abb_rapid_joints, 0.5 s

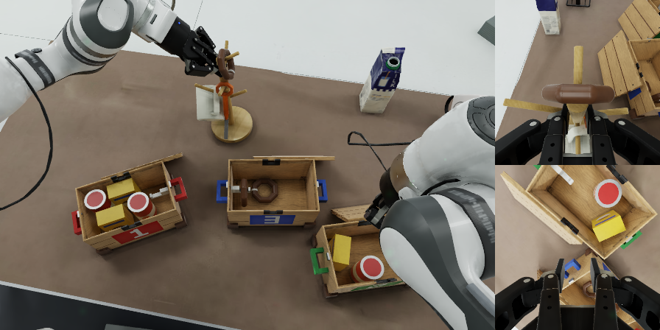R joints 23 -22 3 -130 1 115 147, 417 -199 256, 10 3 -99, -86 50 -8, 34. L joints 30 35 -54 -84 -17 120 80, 705 176 249, 7 -70 -71, -99 -10 0, 22. Camera 147 0 880, 44 9 -89, 19 -98 -1
T_ROB_R: MoveAbsJ [22.8,-22.2,2.8,-130.4,0.6,114.5,146.7], vmax, fine, tool0;
T_ROB_R: g_MoveTo 33.8;
T_ROB_L: MoveAbsJ [30.2,35.1,-54.4,-84.0,-17.4,120.3,80.0], vmax, fine, tool0;
T_ROB_L: g_MoveTo 22.0;

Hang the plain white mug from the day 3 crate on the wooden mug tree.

T_ROB_R: g_MoveTo 34.2;
T_ROB_L: MoveAbsJ [27.2,39.3,-52.9,-77.7,-15.3,117.4,79.4], vmax, fine, tool0;
T_ROB_L: g_MoveTo 0.2;
